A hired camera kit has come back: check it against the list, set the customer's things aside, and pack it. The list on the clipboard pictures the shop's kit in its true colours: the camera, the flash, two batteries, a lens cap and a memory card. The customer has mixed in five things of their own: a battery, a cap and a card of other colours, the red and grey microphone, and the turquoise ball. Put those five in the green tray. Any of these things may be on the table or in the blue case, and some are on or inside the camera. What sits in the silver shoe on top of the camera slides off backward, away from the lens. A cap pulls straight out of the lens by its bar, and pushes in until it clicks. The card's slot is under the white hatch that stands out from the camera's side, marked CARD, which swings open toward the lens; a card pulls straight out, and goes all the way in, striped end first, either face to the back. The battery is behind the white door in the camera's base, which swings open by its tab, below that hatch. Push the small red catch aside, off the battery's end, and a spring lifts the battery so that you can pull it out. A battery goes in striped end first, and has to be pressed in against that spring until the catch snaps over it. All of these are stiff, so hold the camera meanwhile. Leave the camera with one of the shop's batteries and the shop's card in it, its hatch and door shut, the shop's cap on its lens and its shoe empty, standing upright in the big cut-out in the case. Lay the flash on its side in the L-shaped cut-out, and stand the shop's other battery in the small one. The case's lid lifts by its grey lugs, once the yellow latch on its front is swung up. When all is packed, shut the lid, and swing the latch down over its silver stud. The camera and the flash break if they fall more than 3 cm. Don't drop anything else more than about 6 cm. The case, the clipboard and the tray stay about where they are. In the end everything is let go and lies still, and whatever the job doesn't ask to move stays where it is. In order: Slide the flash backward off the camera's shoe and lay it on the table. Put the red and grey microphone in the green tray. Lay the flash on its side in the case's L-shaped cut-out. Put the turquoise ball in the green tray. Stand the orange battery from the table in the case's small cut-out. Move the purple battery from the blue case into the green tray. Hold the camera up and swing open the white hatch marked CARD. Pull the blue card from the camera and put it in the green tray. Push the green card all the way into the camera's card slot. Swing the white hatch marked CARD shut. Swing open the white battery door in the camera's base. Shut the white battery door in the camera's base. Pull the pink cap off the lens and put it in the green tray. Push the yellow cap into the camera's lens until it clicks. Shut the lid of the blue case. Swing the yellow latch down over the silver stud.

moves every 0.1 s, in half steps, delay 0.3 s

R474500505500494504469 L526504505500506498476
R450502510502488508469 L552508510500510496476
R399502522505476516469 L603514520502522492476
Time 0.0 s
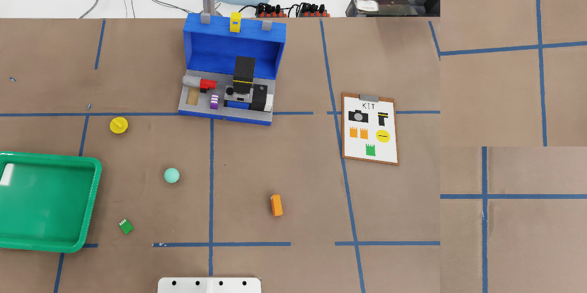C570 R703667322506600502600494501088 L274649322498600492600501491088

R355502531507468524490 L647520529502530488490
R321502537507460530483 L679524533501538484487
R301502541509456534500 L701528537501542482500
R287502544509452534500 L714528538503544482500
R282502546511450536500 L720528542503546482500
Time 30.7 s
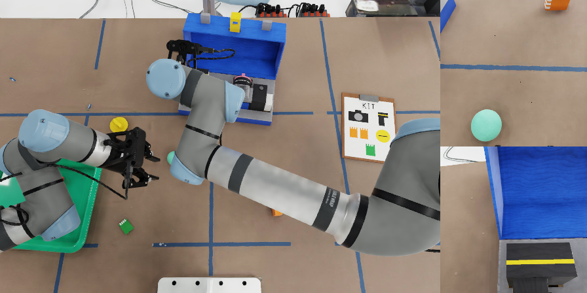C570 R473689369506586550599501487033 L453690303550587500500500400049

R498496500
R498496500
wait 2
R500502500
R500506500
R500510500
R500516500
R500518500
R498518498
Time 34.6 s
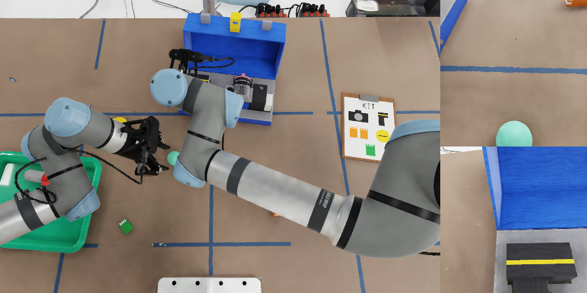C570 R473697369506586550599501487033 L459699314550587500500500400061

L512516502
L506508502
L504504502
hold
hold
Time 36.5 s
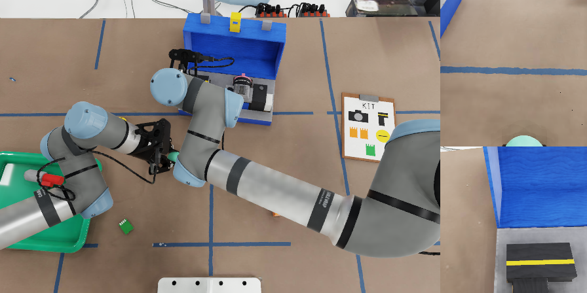C570 R473698369506587549599501487046 L464705315550587500500500400034

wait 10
R500478498 L500476500
R502454498 L498450498
R531450461482498497500 L461426475500504512490
R563454426464494495500 L424410455503506524490
R594470386446492494500 L383420430503510532490
R615482360434490494500 L353434411505510534490
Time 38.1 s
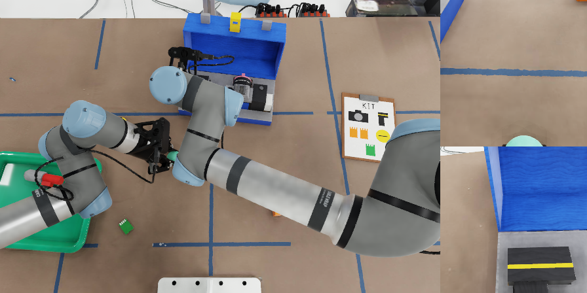C570 R473695369506587549599501487045 L463703315550587500500500400034

R628492343426488495500 L334454400505510534490
R636496333422488495500 L324470392503510532490
R638498329420488497500 L320484387503510530490
R638500327420488499500 L318490387503510528490
R638498327420488501500 L316496387501508528490
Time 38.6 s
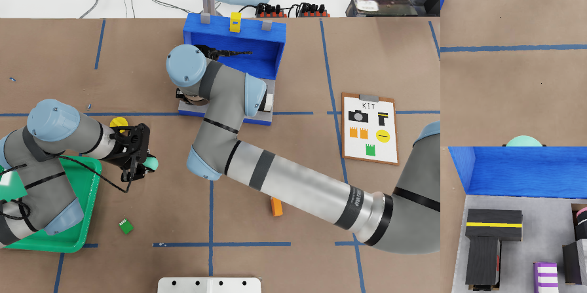C570 R486691353507597524600495492045 L446692305537593500496502400034

R638498327418488503500 L316498387501508526490
R638498329418488505500 L316502387501510528490
R638498329418488505500 L316506387501510530490
R636496333420490507500 L322522391501512536490
R632496335422490509500 L330536396501514540490
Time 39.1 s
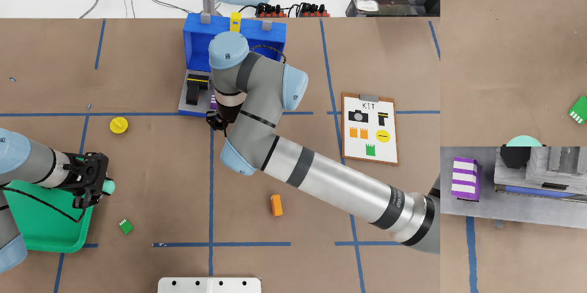C570 R507691328508598483600492502045 L419691289523597500491502400034

R611496362434492508500 L371554421501512534490
R590496387446494508500 L408566443501508526490
R559496424464496505500 L445568466501506516490
R536498455478498503500 L469570481500504508490
R519498475488500500500 L484552491
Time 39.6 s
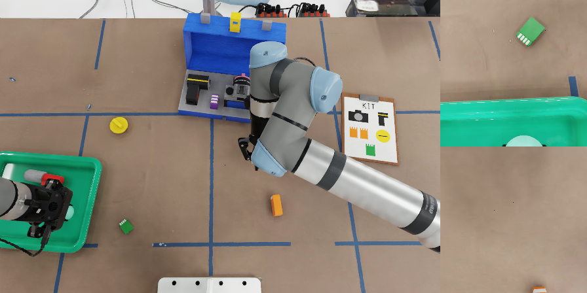C570 R526691303507584446599497510045 L393695273506600500485501401034

R510498488 L492536494
R506500494 L498520498
R504500496 L502510498
L502506498
L504504498
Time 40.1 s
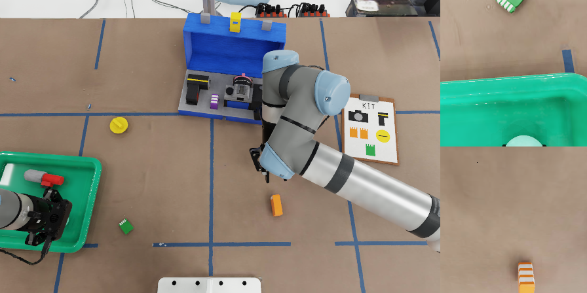C570 R532691296507577436599500511045 L388704270501600500483500402034

L504502498
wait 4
L502502500500500500524
L502502500500500500524
L500502500500500500524
L500502500500500500524
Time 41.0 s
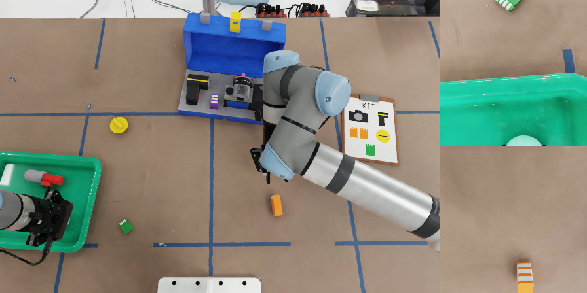C570 R532691296507576436599500511045 L388704270501600500483500402034

L498500500500500500522
L500500500500500500507
hold
hold
hold
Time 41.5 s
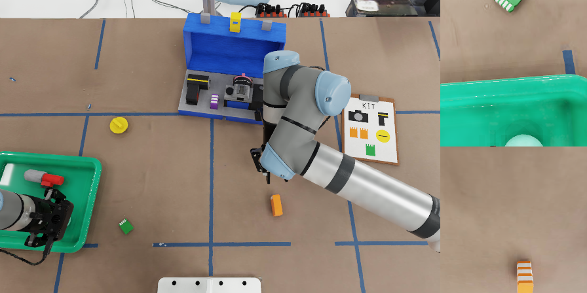C570 R532691296507576436599500511045 L388705270501600500483500402058

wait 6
L500472500
L500446500
R501522484 L529424527
R503544466 L554414552
R506564448 L593426587
R508580436 L628440611500498500500
R508574438 L649454631
R508566444 L659464640
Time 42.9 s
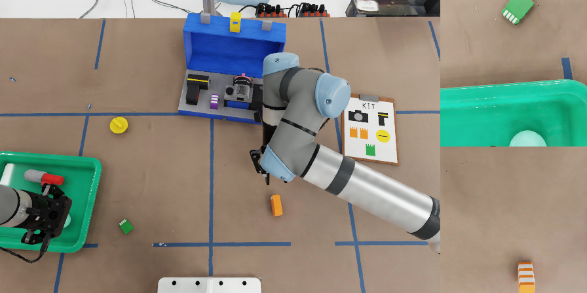C570 R532692294507577436599500511045 L391697273501600500483500402058

R507548460 L664470646
R505532474 L668472648
R503518484 L670474650
R504510492 L670474650500498500500
R504506494 L670474650
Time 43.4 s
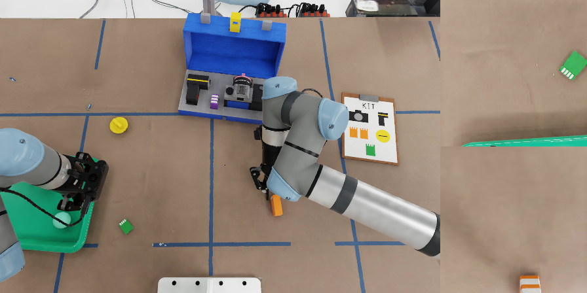C570 R533702286507577436599500511045 L413691291501600500483500401058

R504504496 L670474650
R504502498 L670474650
R504502498 L670472650
L672472650500498500500
L672472650
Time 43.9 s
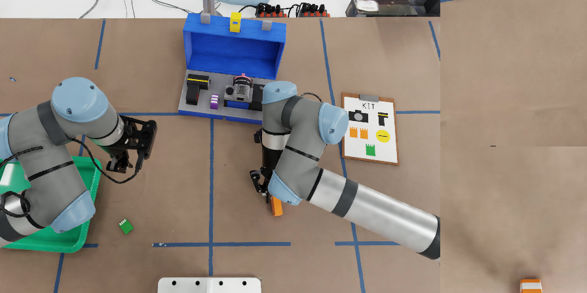C570 R533704285507577436599500511045 L438687314501600500484500401058

L672472650
L670472650
L670472648500498500500
L666474648
L641476625
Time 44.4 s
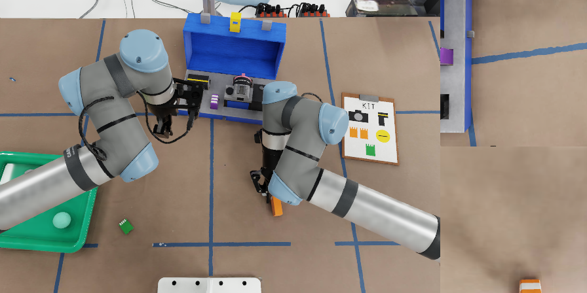C570 R533704285507577436599500511045 L464684336500600500485500401058

L614480602
L577484569
L546490542
L525492523
L511496514
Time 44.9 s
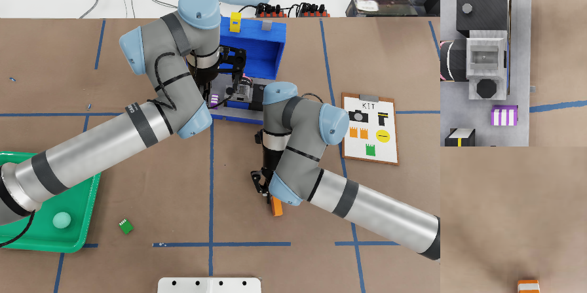C570 R534704285507576436599500511045 L487681355500600500485500401058

L504496508
L502496506
L500498504
L500498504
L500498504
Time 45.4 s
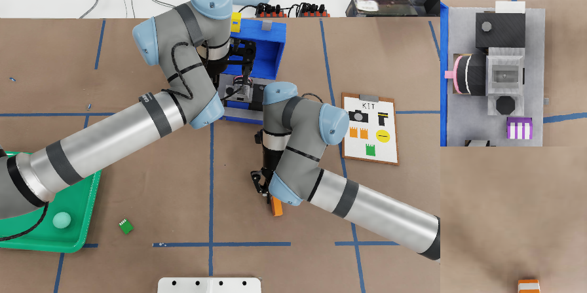C570 R534704285507576436599500511045 L491680359500600500485500401058

L500498504
L500498504
L500496502
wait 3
L500526500
L500554500
L500582502
L502604498500498502500
L504598498
L502588496
L502564496
L502542496
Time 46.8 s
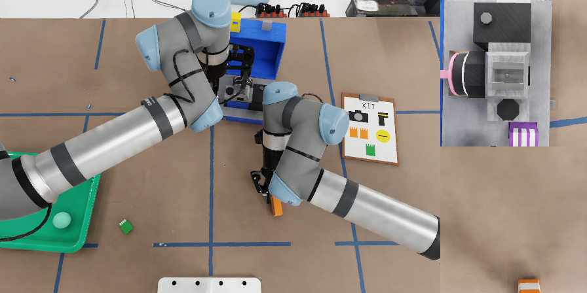C570 R534704285507576436599500511045 L491688360500600500486500401058

L502524496
L502514496
L502508496
L502506496
L502504496
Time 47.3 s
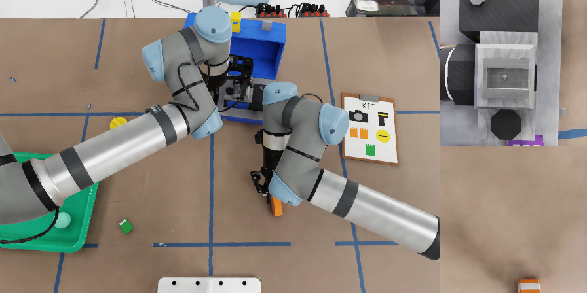C570 R534704285507576436599500511045 L491697360500600500486500401058

L502504498
hold
hold
hold
hold
R500500500500500502460 L500500498500500500460
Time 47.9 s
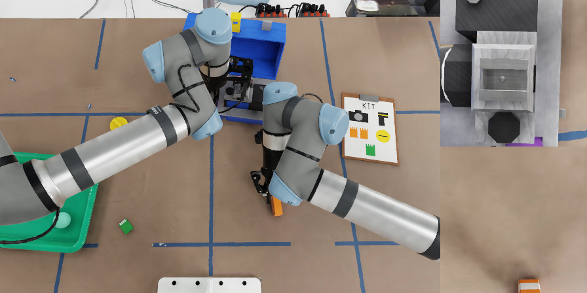C570 R534704285507576436599500511045 L491697360500600500486500401058

R500500500500500502460 L500500498500500500460
R500500500500500500460 L500500498500500500460
hold
R502500500500500500470 L500500500500500500460
R502500500500500500479 L498500500500500500464
